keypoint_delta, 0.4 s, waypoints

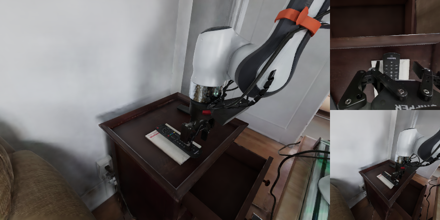R 129 366 390, 3 100 -7, -74 -2 -67, 79. Camera 675, 4 52 85, 100 -7 0

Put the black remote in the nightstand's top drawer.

R496546510500498503509502506
